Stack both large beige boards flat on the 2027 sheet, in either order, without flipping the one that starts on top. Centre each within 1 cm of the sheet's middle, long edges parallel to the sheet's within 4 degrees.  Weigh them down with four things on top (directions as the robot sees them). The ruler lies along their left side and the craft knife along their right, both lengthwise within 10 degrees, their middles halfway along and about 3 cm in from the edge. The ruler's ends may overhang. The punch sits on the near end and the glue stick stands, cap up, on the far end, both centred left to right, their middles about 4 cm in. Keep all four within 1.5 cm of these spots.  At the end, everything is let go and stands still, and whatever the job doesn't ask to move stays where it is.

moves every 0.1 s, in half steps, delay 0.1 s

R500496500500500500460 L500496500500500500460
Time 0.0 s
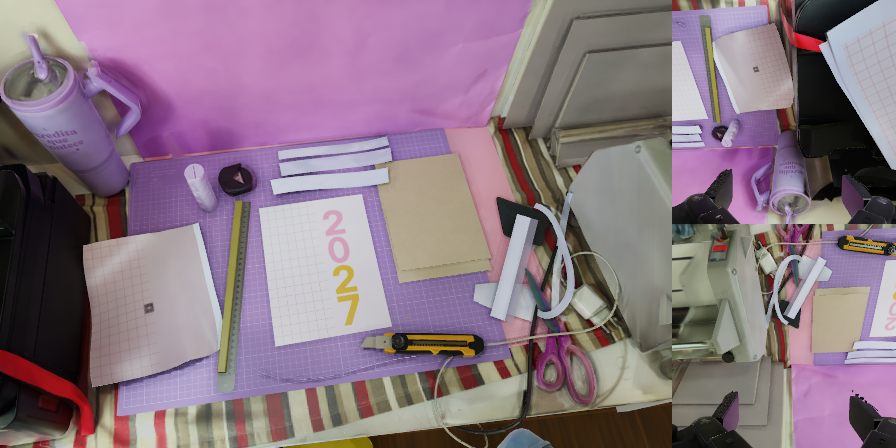C563 R585585314498587550400502492087 L405588298497589546400500494087

R500494500500500500460 L500494500500500500460
R500494500500500500460 L500494500500500500460
R500498500500500500460 L500498500500500500460
R500500500500500500469 L500500500500500500470
R500500500500500500478 L500500500500500500477
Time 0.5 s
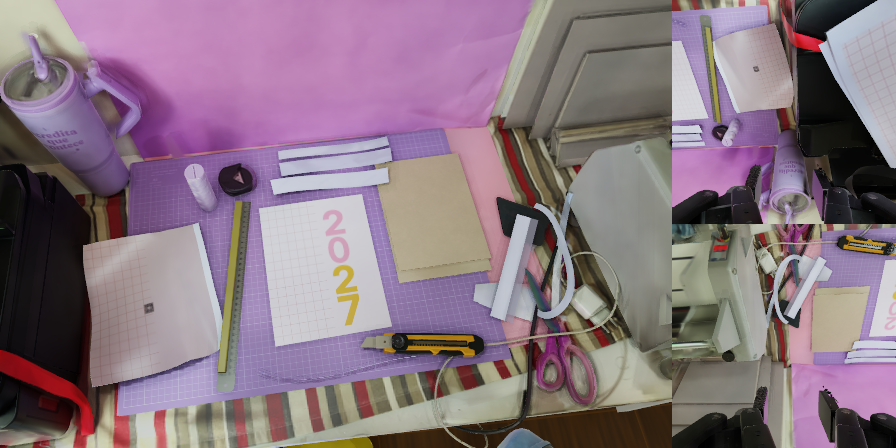C563 R585584314498587550400503492036 L405587298497589546400500494037

R500500500500500500494 L500500500500500500493
hold
hold
R499510506
R495538518
R483578535502498502500
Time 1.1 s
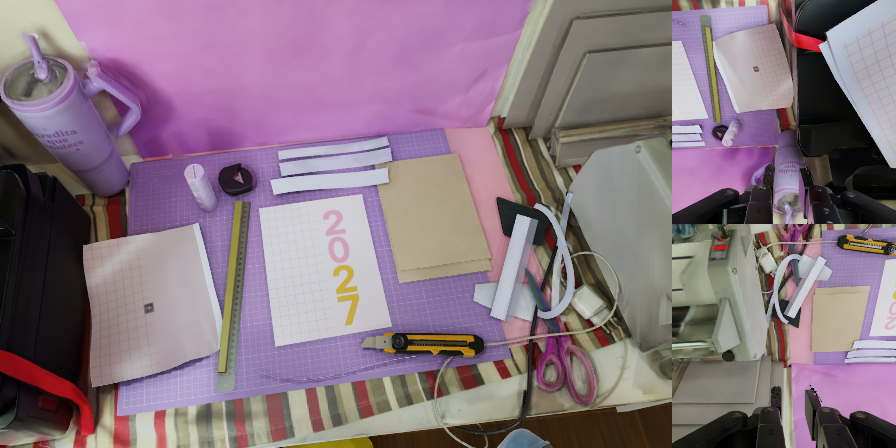C563 R585585315498587550400503492022 L405587298497589546400500494022

R470614544504498504500
R456636542506498504500
R445642534506498504500
R440634521506498504500
R445610509504498504500
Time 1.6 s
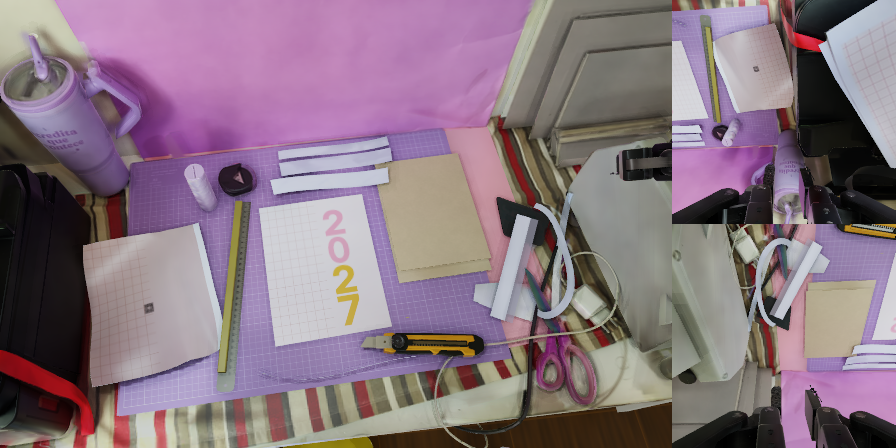C563 R577612323495585553400500490022 L405587298497589546400500494022

R462572501
R482532498
R496508500
hold
hold
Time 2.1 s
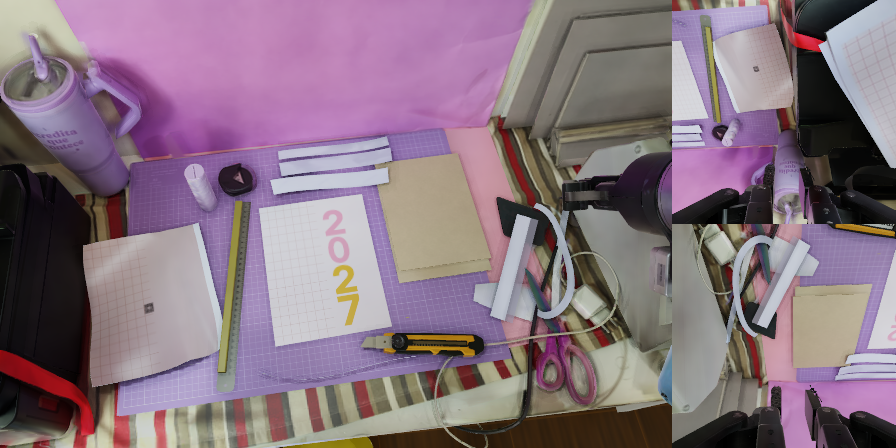C563 R570624324493584554401499490022 L405587298497589546400500494022

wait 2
R500504502
R503514512502498502500
R506528529
R508544543
R510560553502500502500
R507576557
R505588559504498502500
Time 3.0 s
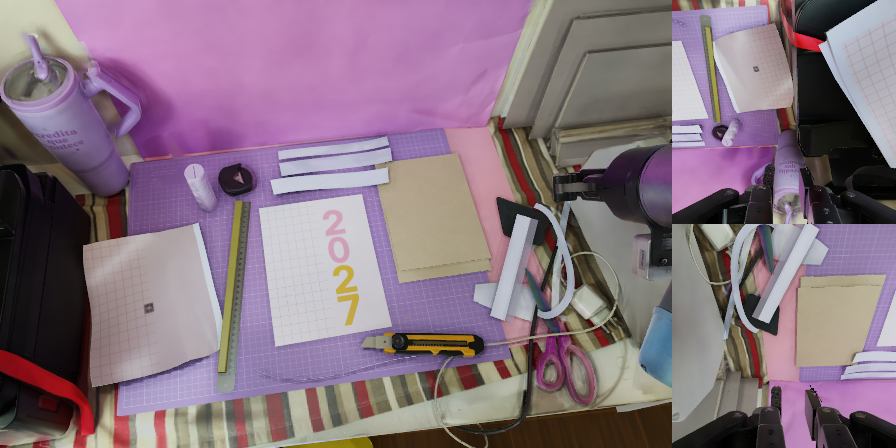C563 R572632332492583555401498489022 L405587298497589546400500494022

R499598556504498502500
R496604550504498504500
R486608543
R483610533504498504500
R478608522
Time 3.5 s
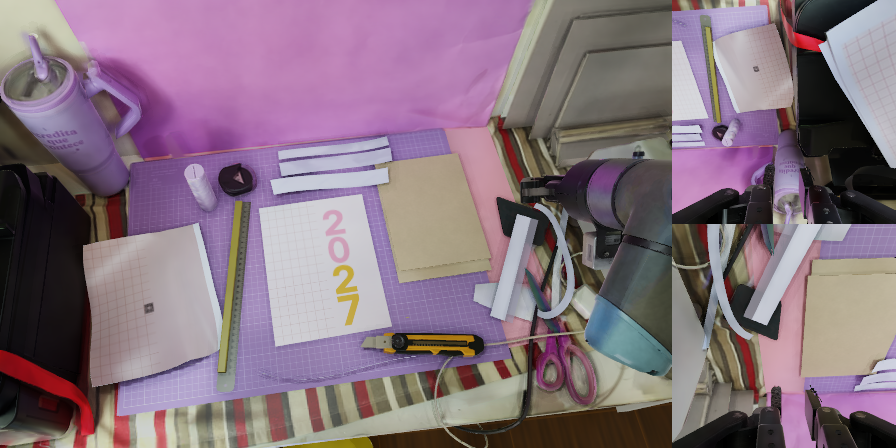C563 R571655344489581557401496488022 L405587298497589546400500494022

R477602512504498504500
R474592504502498504500
R474584496502498504500
R475570492502498504500
R479558490
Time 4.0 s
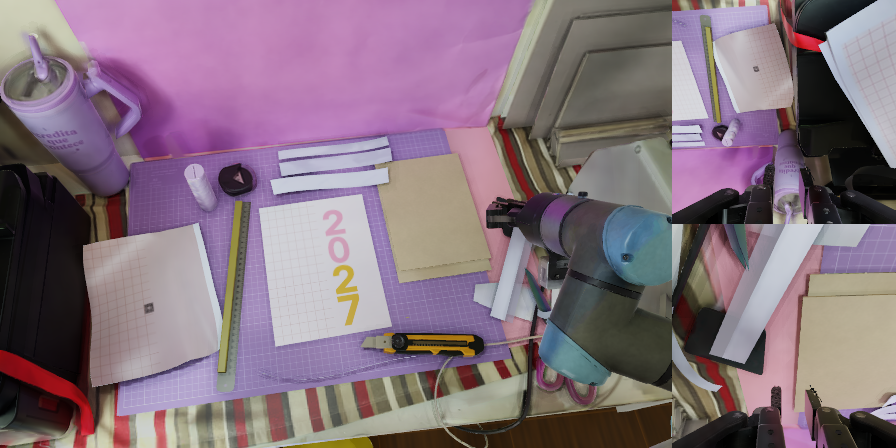C563 R566676346486579559401493486022 L405587298497589546400500494022

R483542491
R489526493
R494510496
hold
hold
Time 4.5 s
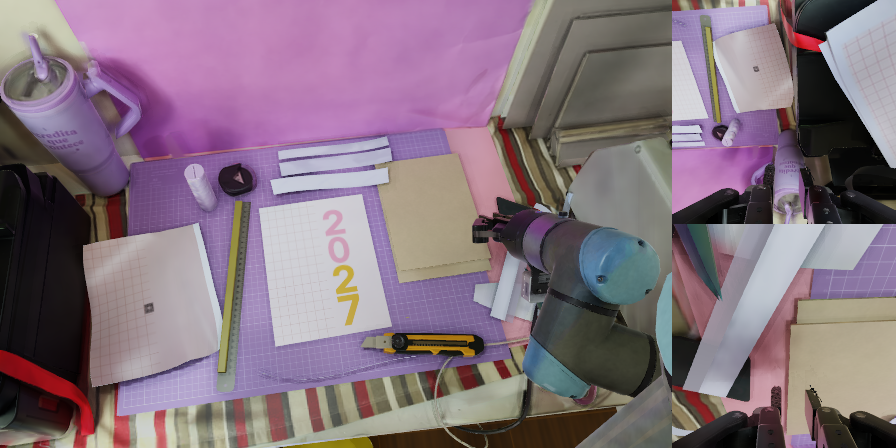C563 R563683344485579560401493486022 L405587298497589546400500494022

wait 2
L505502510
L521512540
L547528582500498500500
L578546621500496500500
L610568648502494500500
L645592663502494500500
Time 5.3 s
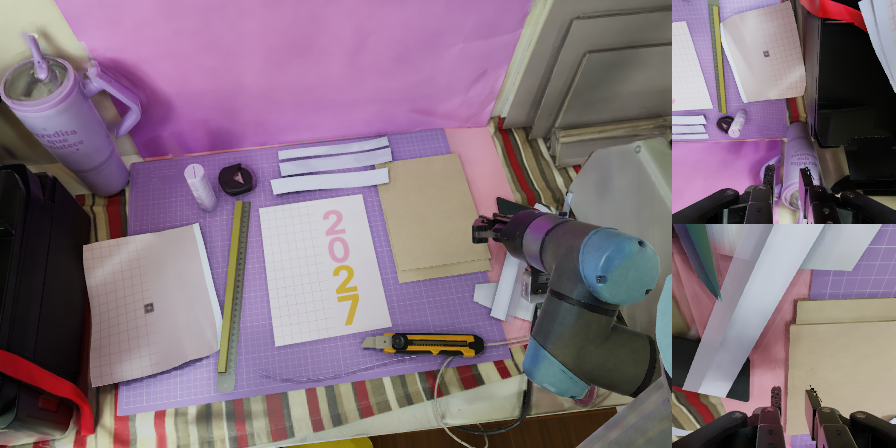C563 R563683344485579559401492486022 L415593313497588546400500493022

L677616663504494500500
L708642652504494500500
L730662630508494501500
L652612573
L656620553506496501500
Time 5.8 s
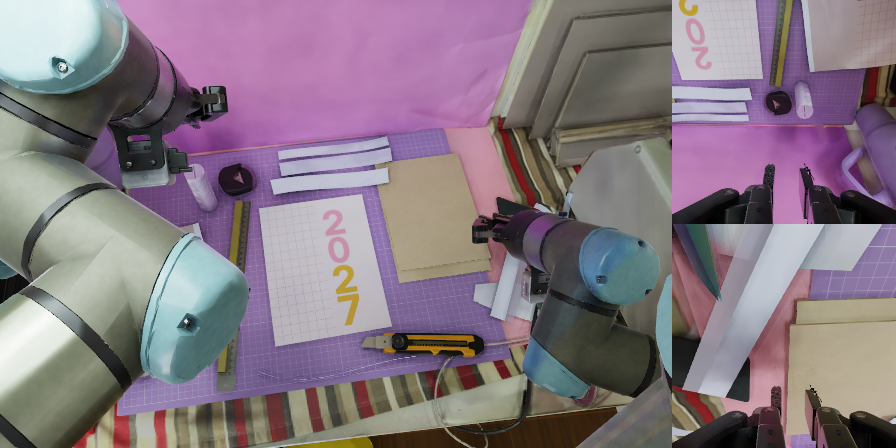C563 R563683344485579559401492486022 L457622347494587550401500488022

L677642539508496499500
L660628532506498499500
L648626508506498497500
L651638493508498497500
L697684478512498495500
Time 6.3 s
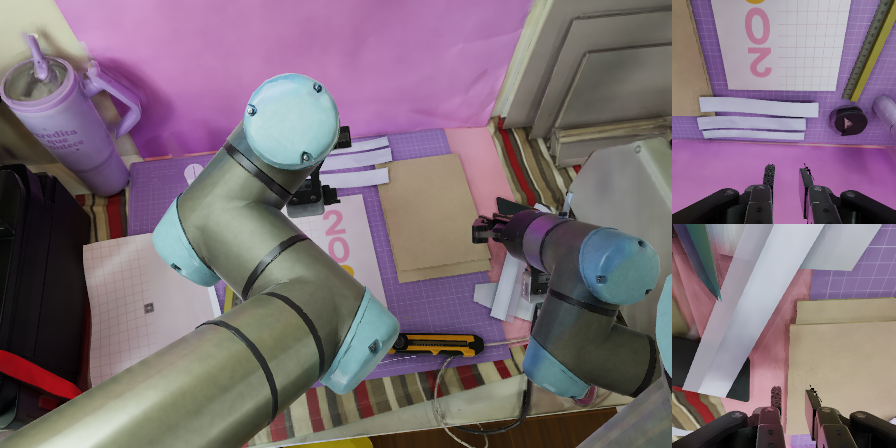C563 R563683344485579559401492486022 L491649353495584554401503486022

L660662463510498495500
L626636456508498495500
L590604459506498497500
L554564474
L521528488
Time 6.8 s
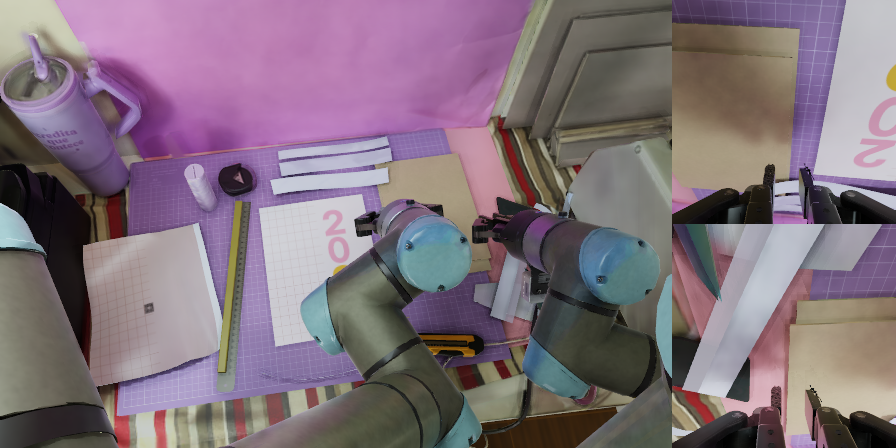C563 R563683344485579559401492486022 L523681346497580560401507485022

L504508498
hold
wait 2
R495502512506500501500
R492502521512500501500 L498504500
R488502527514500503500 L496504502
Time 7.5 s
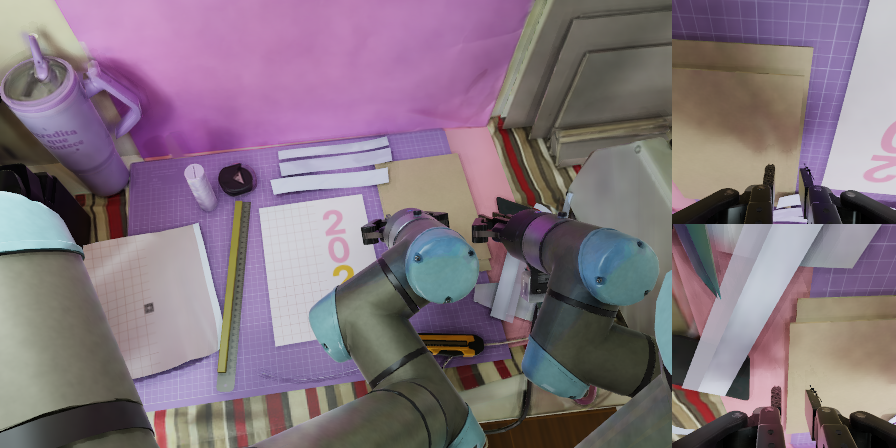C563 R563683345485578561401493486022 L525683345497580560401507485022

R490500521510500503500 L496504502
R495508512 L498510502
R498516504 L500518500
R500520500 L500520500
R500518500 L500518500
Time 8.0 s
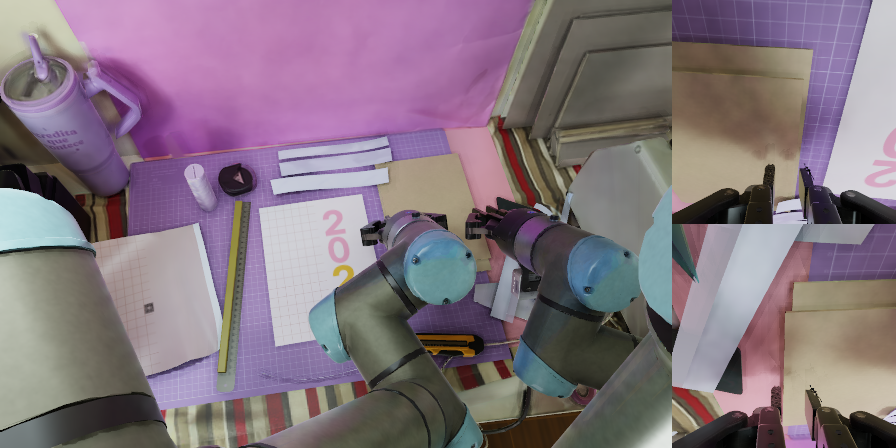C563 R561685348484574565401492485022 L524685345497580560401507485022

R500516500 L500516500
R500516500 L500516500
R500512500 L500512500
R500510502 L498510500
R500508502 L498510498
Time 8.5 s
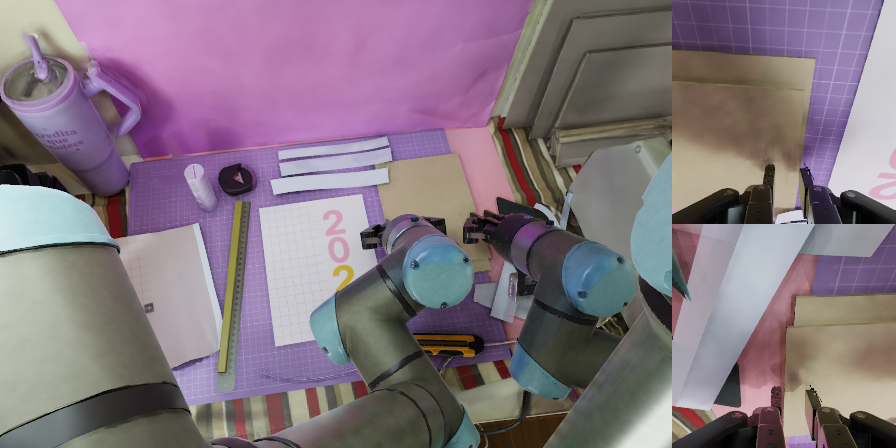C563 R561688348484574565401492485022 L525689345497580560401507485022

R500510502 L498510498
R500510500 L500510500
R500508500 L500508500
R500506500 L500506500
R500506500 L500504500
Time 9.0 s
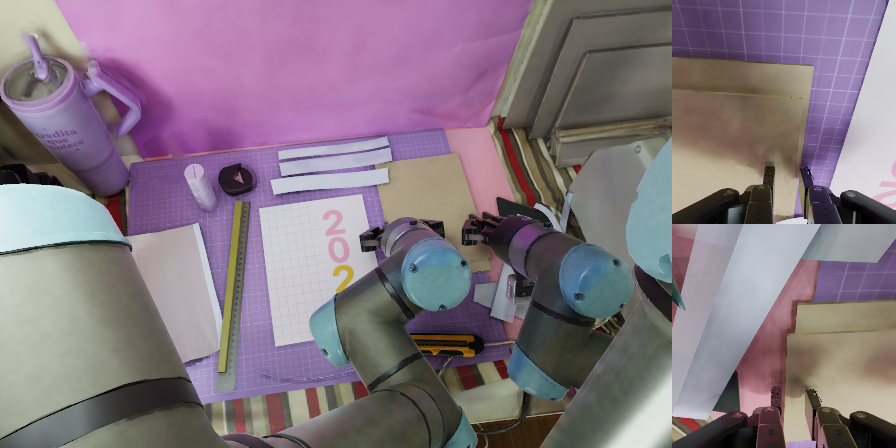C563 R561690348484574565401492485022 L524691345497580560401507485022

R500508500 L500506500
R500508500 L500508500
R500504502 L500506500
R498504500 L502504500
R496504500 L504504498
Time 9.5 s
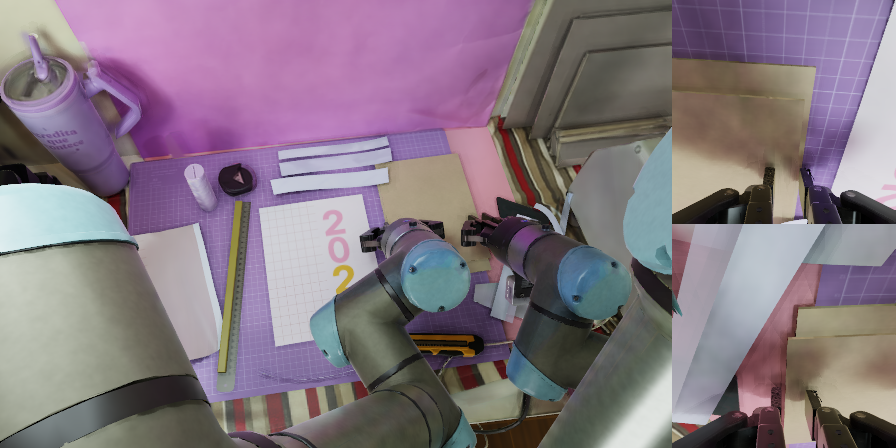C563 R561691348484574565401492485022 L524691345497580560401507485022

R496502498 L504504498
R494502498 L506504499
R494502498 L506502499
R494502499 L508502499
R494502499 L506504499
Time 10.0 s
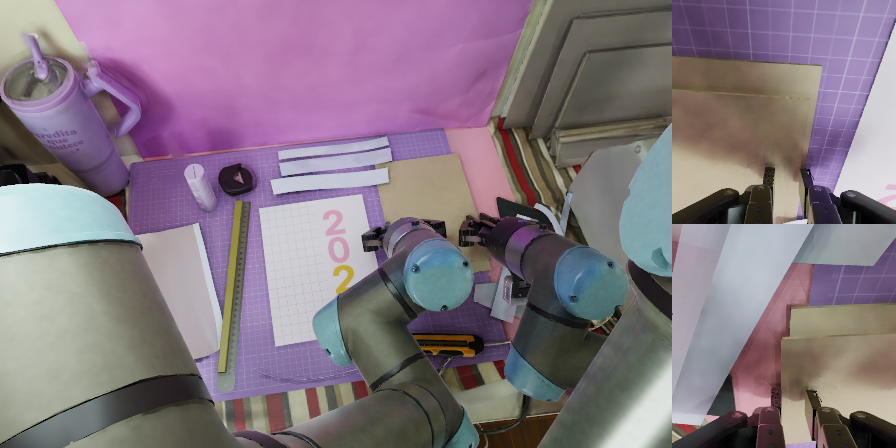C563 R560691348485574565401492485022 L525691346497580560401507485022

R494502499 L506504499
R494502498 L506502499
R494502498 L506502497
R496502498 L506502497
R496502500 L506502497
R494502499 L506502497
R494504499 L506502497
R494502498 L506502497
R496502498 L506502497
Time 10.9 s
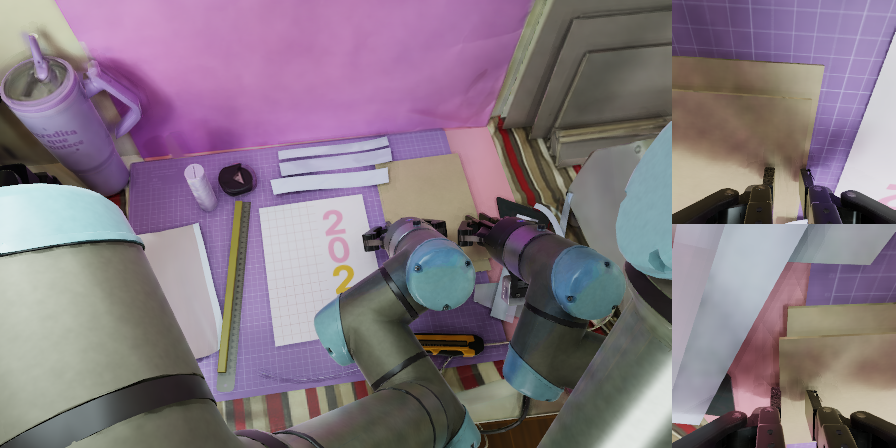C563 R560691348485574566401493486022 L525691346496580560401507485022

R496502498 L506502497
R496502498 L506502497
R494502498 L506502497
R494502498 L506502497
R496502498 L506502497
R496500498500502500500 L506498499500506498500
R496496496500506500500 L508496501500508498500
R499496492500514500500 L510496505500516498500
R501496488500516502500 L511496509500518500500
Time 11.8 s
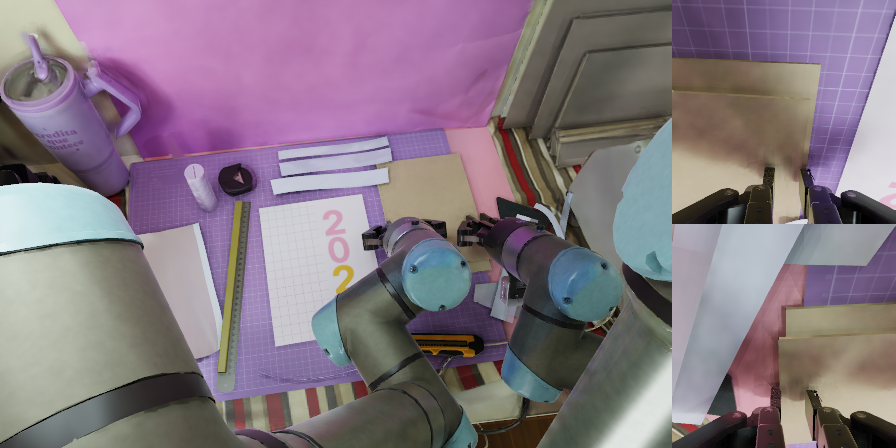C563 R560691348487574566401493489022 L526691346498579561401507488022

R501498486500520502500 L513496511500522500500
R501500486500520502500 L513496511498522500500
R499498490500518500500 L513496511498520498500
R499498490500514500500 L513496509500518498500
R499490494500508500500 L510488503500510498500
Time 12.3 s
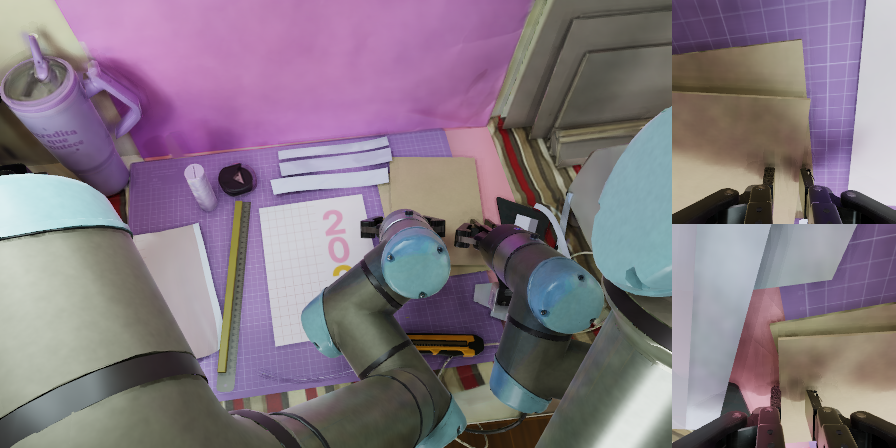C563 R561690345498574567400493504022 L527691349507580560400507503022

R496482498 L508480501
R494472501 L506472497
R494468501 L506466499
R496466500 L506464499
R488474499500494502500 L499468494500496498500
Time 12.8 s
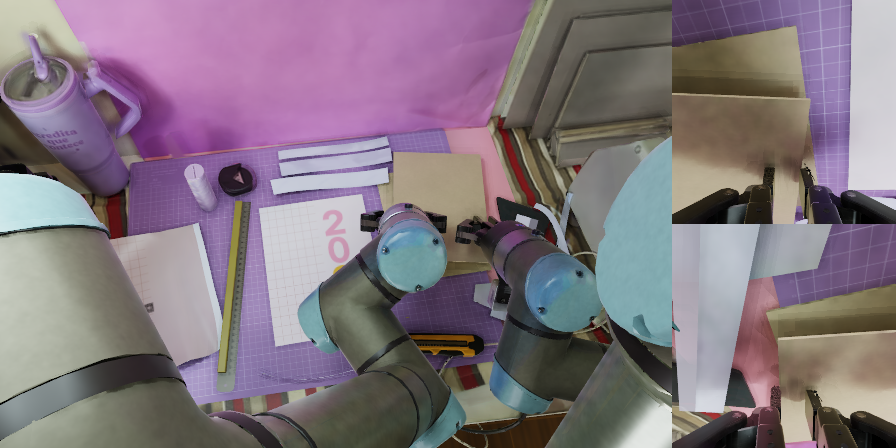C563 R562685345500574567400493507022 L527687349509580560400506506022

R480480496500492502500 L491474487500494498500
R476486496500490502500 L485478485500492498500
R474490494500490500500 L484486481500494498500
R470496493500490500500 L482492480500492498500
R467498491500490500500 L480494478500492498500
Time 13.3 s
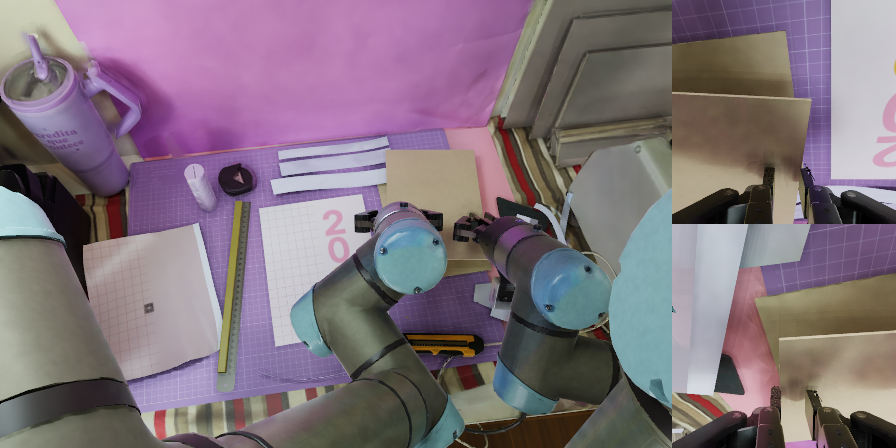C563 R558681344496574567400493502022 L524683347506580560400507501022

R469498491500490502500 L480494480500492498500
R469498491500490502500 L480492478500492498500
R467500491500490502500 L480494478500492498500
R473500492502492500500 L485494483500494500500
R473500492502492500500 L485496485500494498500
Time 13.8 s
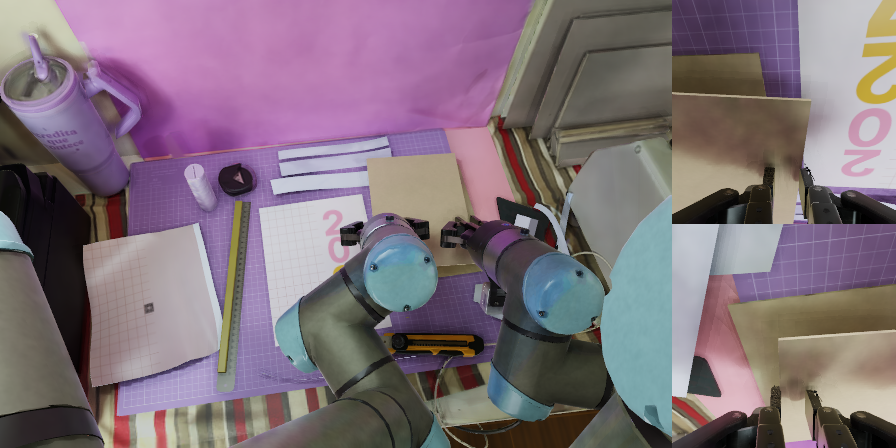C563 R552681342491574566400493495022 L517682342502580560400507494022

R471502492500492500500 L483496483500494498500
R467502491500490502500 L478496478500492498500
R467502489500490502500 L480494478500494498500
R467502489500490502500 L480496480500494498500
R467502489500490500500 L480496480500494498500
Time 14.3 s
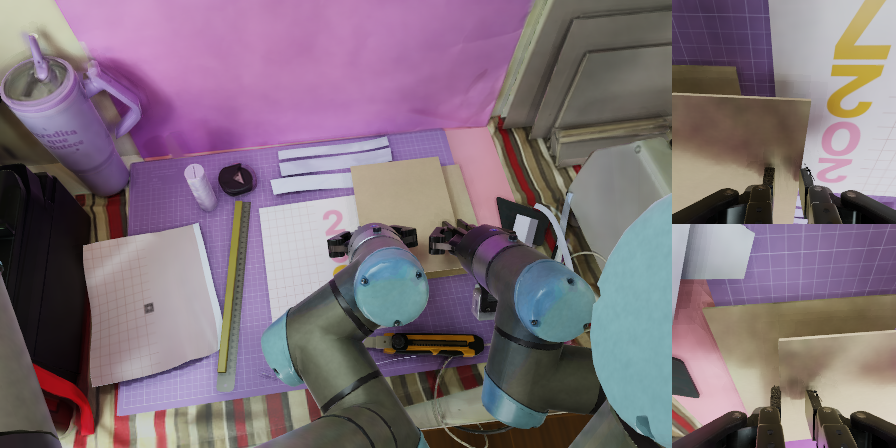C563 R546681340487574566401493489022 L512683338498580560401507488022

R471502492500490500500 L483496483500492498500
R469502489500494500500 L481494482
R467502485 L479496482
R465502483 L477494482
R467500483 L479494484
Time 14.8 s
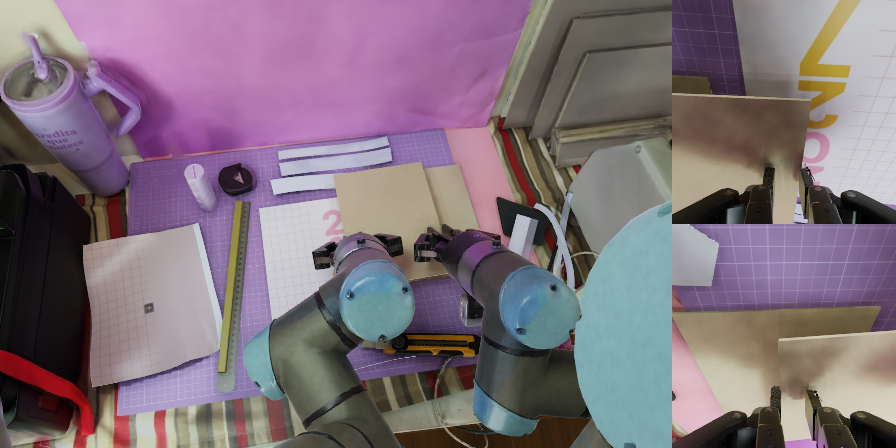C563 R540682338485574565401493485022 L506683335496580560401507484022

R467500483 L479494484
R467500483 L479494484
R467500483 L479494484
R467502483 L479494484
R465502483 L477494484
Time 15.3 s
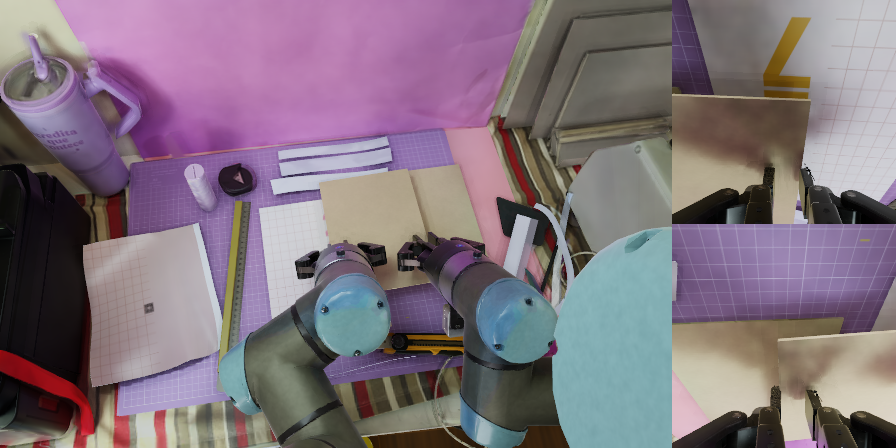C563 R534681334485574565401493486022 L499683331496580560401507484022

R465502483 L477494484
R465500483 L477494484
R467500485 L479494486
R467500485 L479494486
R467502485500496502500 L479496486
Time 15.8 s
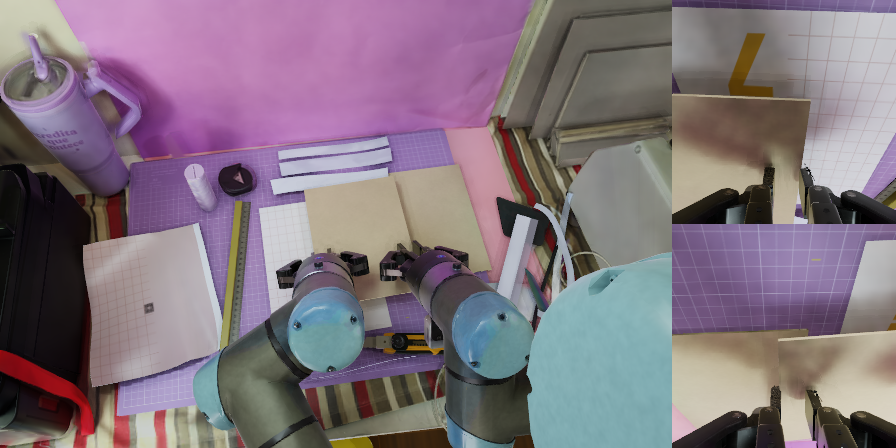C563 R527682330485574565401493486022 L493683327496580560401506484022

R467504483 L479498484
R465504483 L477498484
R465504483 L477498484
R475502490 L487496489
R477506490 L489500489
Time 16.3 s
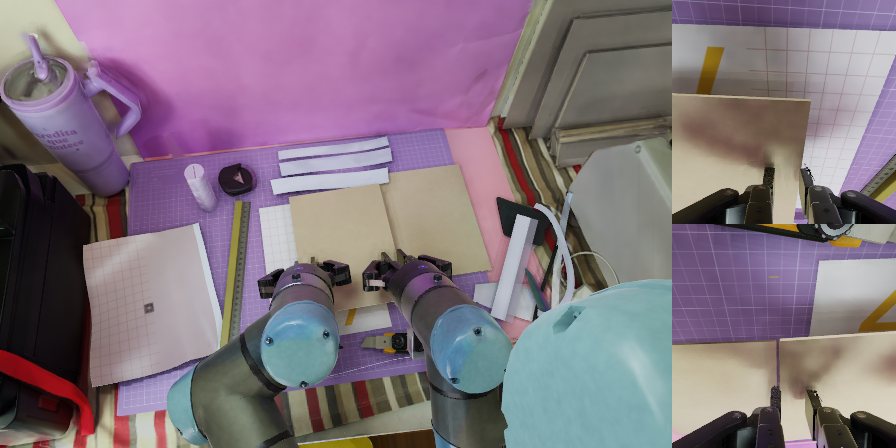C563 R521682327484574565401493484022 L487683324496580560401506484022

R477508490 L489502489
R471510488 L483504487502498498500
R475508490 L487502489
R477506490 L489502489
R481506490 L493500491
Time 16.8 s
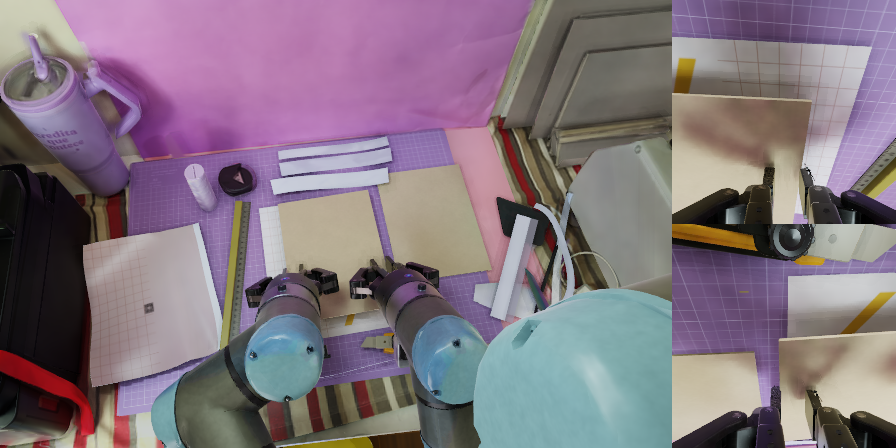C563 R517684325484574565401493484022 L482685321495580560402506483022

R483506493 L495502494
R484508495 L496504496
R484510495 L496506496
R484510495 L497506494
R486508495 L498506496
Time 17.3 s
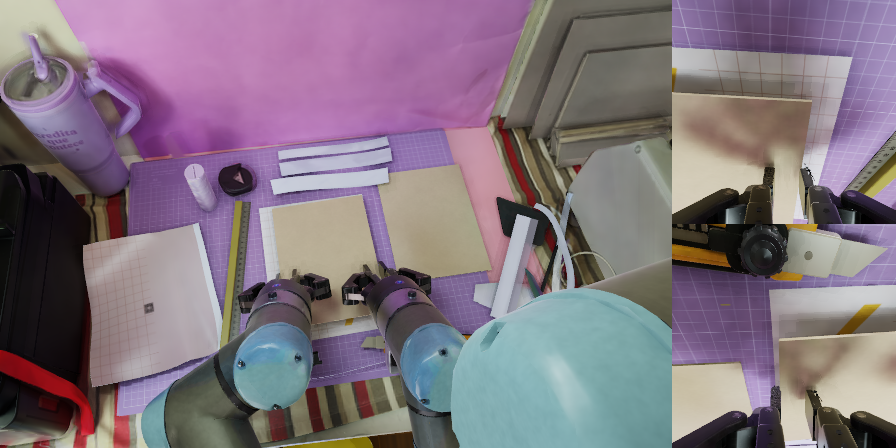C563 R514686323484574565401493485022 L479686320495579561402507483022

R486508495 L498506496
R488506497 L500506496
R488506497 L500504496
R490504497 L502502498
R490506497 L502502498
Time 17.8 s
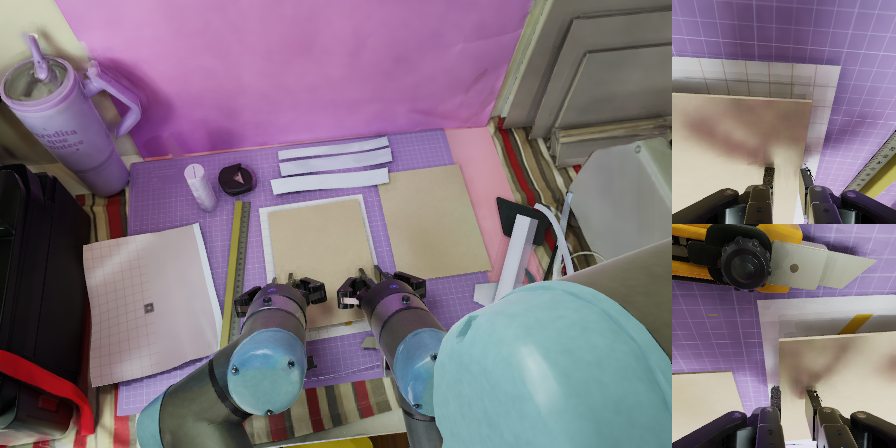C563 R512687322484574565401493484022 L478688319495579561402507483022

R490504497 L502500498
R492504499 L504502498
R492504499 L504502500
R494506499 L506502501
R494506499 L506502501
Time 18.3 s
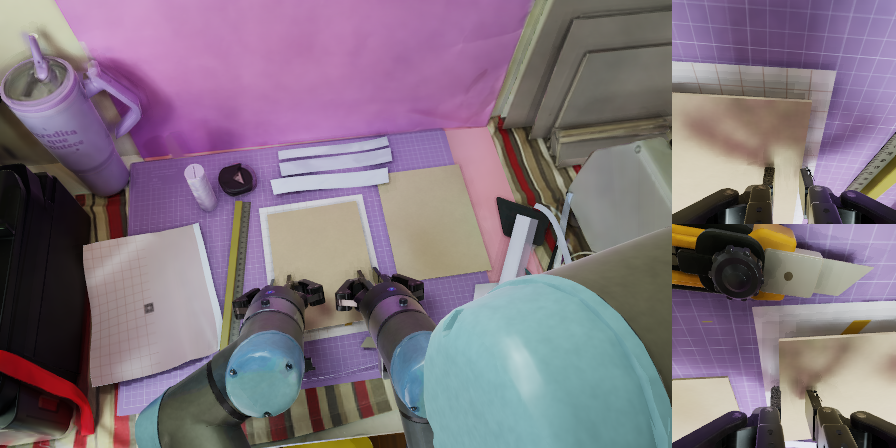C563 R512688322484574565401493485022 L477689319495579561402507483022

R494506499 L506502501
R494506499 L506502501
R494506499 L506502501
R494506499 L506502499
R494506499 L506502499
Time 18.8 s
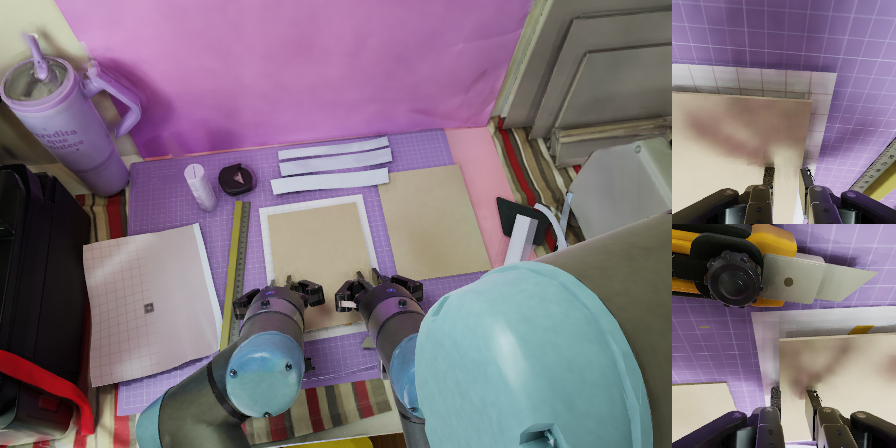C563 R512690322484574565401493485022 L477690319495579561402507483022

R494504499 L506502499
R494504499 L508502501
R494502499 L506500501
R494500499 L508498501
R496500500 L508498501
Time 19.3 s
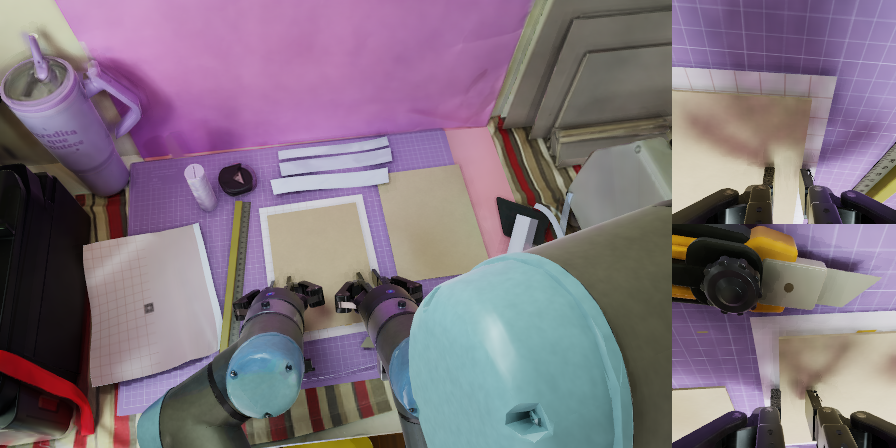C563 R512690322484574565401493484022 L477691319495579561402507483022

R496500500 L508498501
R496500500 L508498501
R494500499 L506498501
R494500499 L506498501
R494500499 L508498501
R496500500 L508498501
R496500500 L508498501
R494500499 L506498501
R494500499 L506498501
R500500500 L498498498
R506500502 L490498497
R506500502 L490498497
R506490502 L492488499
R502480500 L498478500
R504470500 L496468498
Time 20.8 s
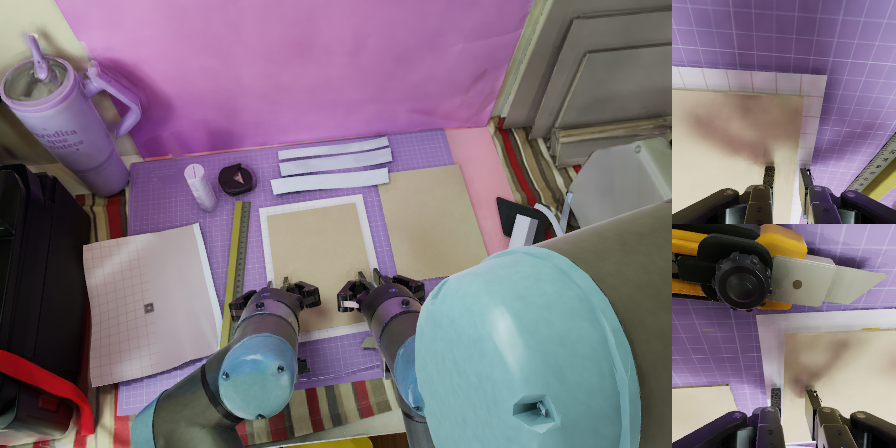C563 R512689322484574565402492484022 L476690318496579561402507483022

R504468500 L494468498
R504468500 L494468499
R504468502 L494468499
R504470502 L496470500
R502480502 L500480500
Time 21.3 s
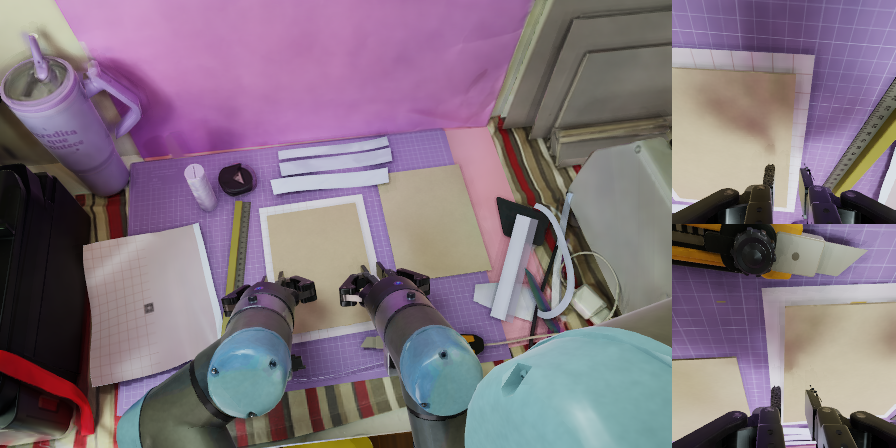C563 R513682322484574565402492484022 L475683318496579561402507483022

R500492500 L500492500
hold
hold
R509502509
R532506529498500498500
R568510556
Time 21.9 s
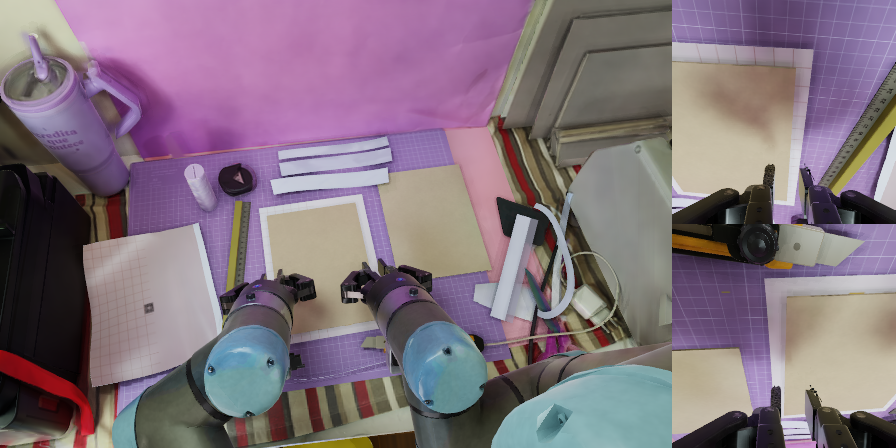C563 R514681323484574565402492484022 L475681318496579561402507483022

R602514579496500498500
R631514589
R647510589
R654506577500502502500
R645502564502502502500
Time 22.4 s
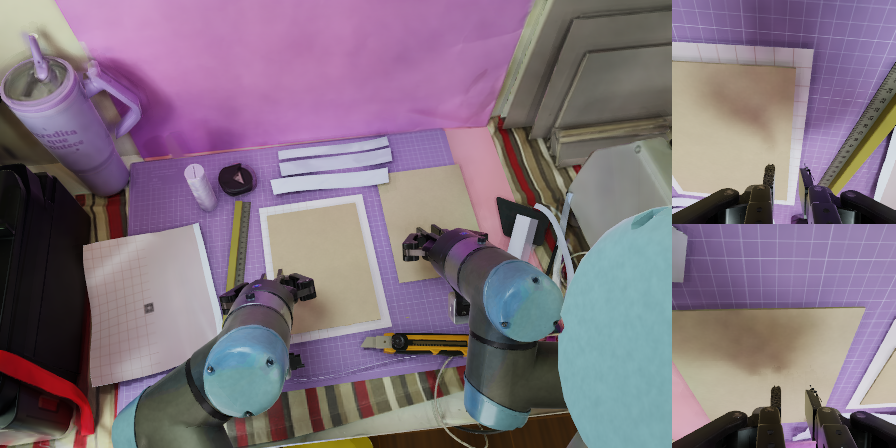C563 R540683340484576564402493484022 L475681318496579561402508483022

R623500546504502502500
R582500527
R537500511
R510500503
R500500502
